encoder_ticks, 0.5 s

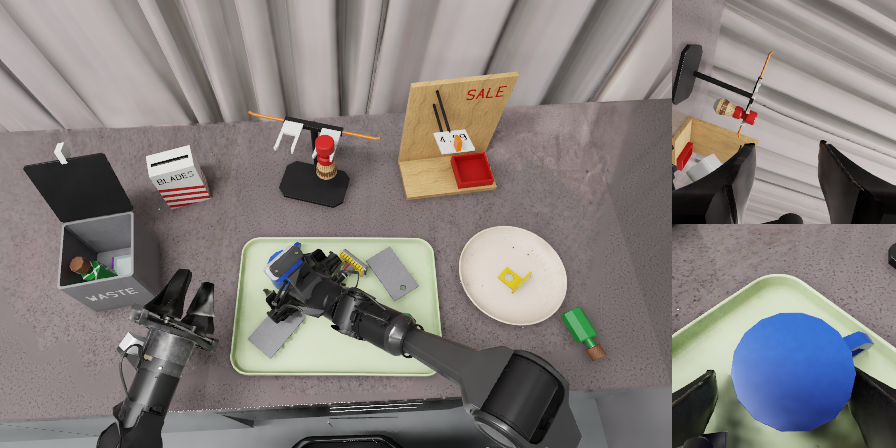R joints 53 105 -70 -28 10 32, 336 90 25, 53 54 -65, 70 -71 -1, 87. L joints -30 37 -20 -42 -22 -72, 258 201 207, 96 -29 4, 7 38 92, 44. Camera 17 -8 848, 46 0 -89, -3 -100 -2
2646,3247,1255,1730,2157,2410,87,1705,2474,1821,1567,1792,1226,44

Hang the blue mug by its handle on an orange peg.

2639,3242,1248,1735,2159,2401,55,1705,2474,1821,1567,1792,1226,45
